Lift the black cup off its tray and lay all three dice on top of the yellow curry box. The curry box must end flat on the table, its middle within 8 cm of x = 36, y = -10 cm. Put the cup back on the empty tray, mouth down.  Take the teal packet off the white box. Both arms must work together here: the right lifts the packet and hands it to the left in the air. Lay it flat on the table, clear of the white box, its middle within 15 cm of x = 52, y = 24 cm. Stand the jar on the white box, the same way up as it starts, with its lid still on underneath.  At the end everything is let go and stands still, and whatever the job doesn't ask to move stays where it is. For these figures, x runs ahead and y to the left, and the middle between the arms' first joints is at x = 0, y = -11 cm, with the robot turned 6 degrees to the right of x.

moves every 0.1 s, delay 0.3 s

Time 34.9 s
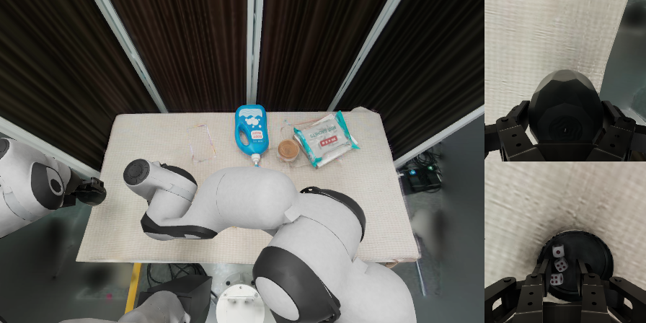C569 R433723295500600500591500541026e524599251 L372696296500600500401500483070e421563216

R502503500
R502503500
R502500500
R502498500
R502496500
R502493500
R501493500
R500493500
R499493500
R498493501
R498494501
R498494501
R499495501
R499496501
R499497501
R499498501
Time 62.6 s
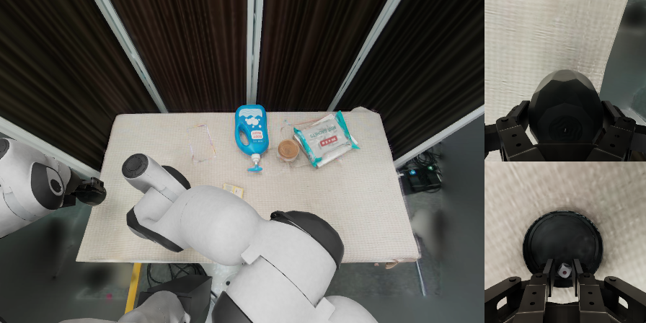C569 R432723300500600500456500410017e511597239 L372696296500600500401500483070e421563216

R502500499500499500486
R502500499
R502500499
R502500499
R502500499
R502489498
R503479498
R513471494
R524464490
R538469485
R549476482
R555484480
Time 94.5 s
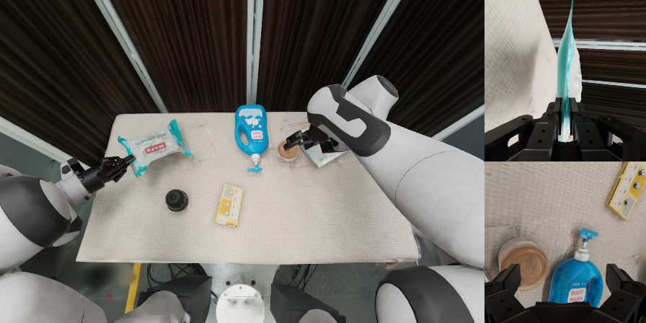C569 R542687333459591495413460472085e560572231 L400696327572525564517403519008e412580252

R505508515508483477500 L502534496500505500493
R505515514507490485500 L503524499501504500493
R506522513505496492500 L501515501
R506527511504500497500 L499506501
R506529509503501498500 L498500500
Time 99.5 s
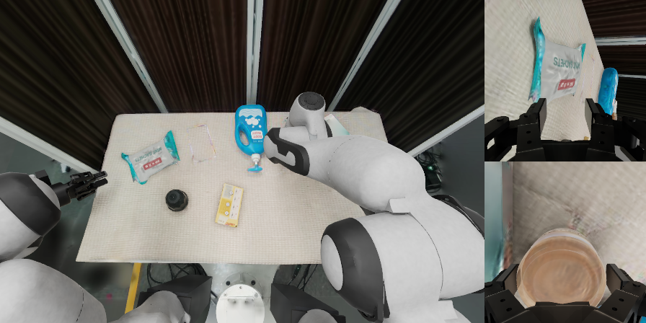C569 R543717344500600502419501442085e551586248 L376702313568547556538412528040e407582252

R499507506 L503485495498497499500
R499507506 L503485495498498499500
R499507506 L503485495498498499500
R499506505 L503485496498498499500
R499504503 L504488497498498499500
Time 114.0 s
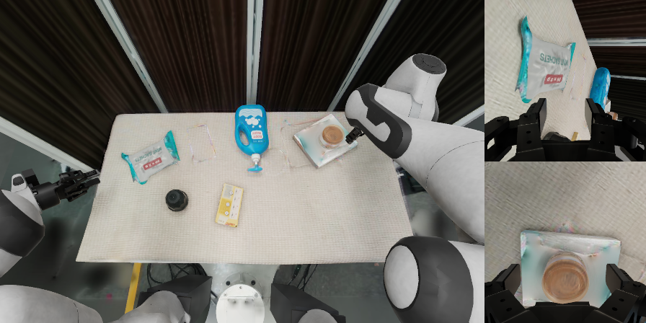C569 R596685343500600501418501443085e566576236 L376693310568547556536412530040e409576244

R500497495
R501498496
R501499497
R501499497
R501499498
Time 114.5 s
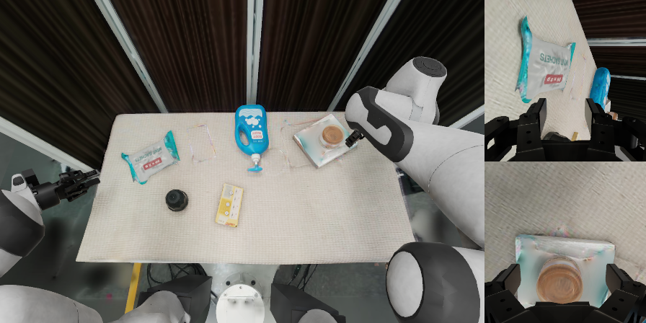C569 R596684340499600501418500443085e566575234 L376693310568547556536412530040e409576244

R501499498
R501499498
R501499498
R501499498
R501499498
R501499498
R501499498
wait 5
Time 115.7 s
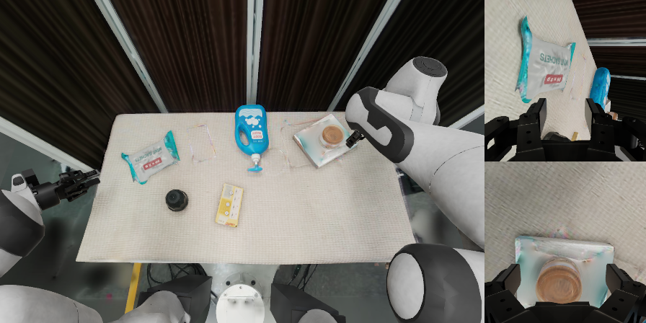C569 R596684340500600500418500443085e566574234 L376693310568547556536412530040e409576244

hold
hold
hold
hold
hold
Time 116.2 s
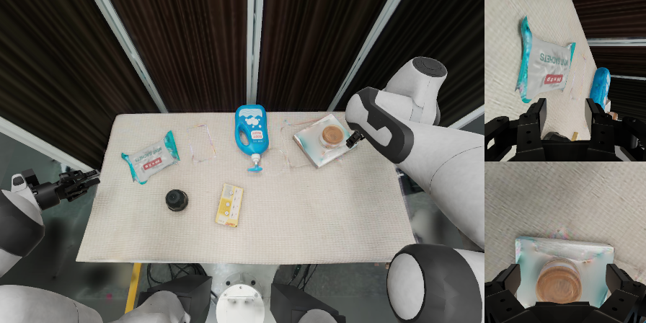C569 R596684340500600500418500442085e566574234 L376693310568547556536412530040e409576244

done
